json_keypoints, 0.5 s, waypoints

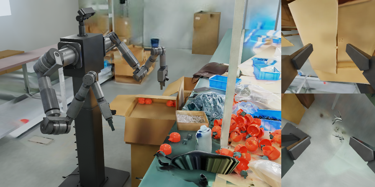R 397 -411 386, 33 3 -94, 57 -80 18, 80. L 465 394 373, 0 8 -100, 1 -100 -8, 64. Camera 1031 -1676 1093, -32 88 -34, 94 34 0
{"right": {"points": [356.7, -414.2, 498.8, 368.0, -370.6, 376.9, 425.4, -450.6, 394.7]}, "left": {"points": [464.8, 384.3, 493.1, 465.7, 351.6, 370.2, 464.9, 435.5, 376.7]}}

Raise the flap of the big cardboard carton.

{"right": {"points": [463.5, -391.5, 522.8, 509.7, -336.3, 414.5, 539.5, -431.2, 425.0]}, "left": {"points": [531.3, 268.5, 396.8, 526.2, 319.2, 287.4, 524.2, 341.2, 300.7]}}
